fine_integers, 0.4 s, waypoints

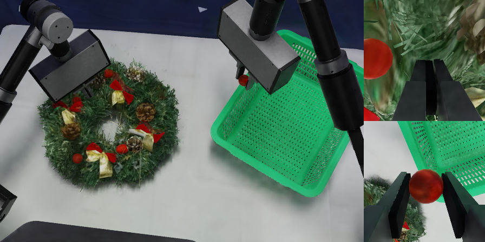R 486 -120 222, -2 2 -100, -73 -68 0, 22. L 487 222 58, -11 -17 -98, 71 -70 4, 0. Camera 76 -42 974, 38 4 -92, 11 -99 0
48620,-12042,22158,-28713,12504,357,2215,48692,22181,5779,27817,11646,-2559,0

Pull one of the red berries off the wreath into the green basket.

51687,-18304,11379,-28743,11484,318,0,48670,22191,5790,27822,11646,-2567,0
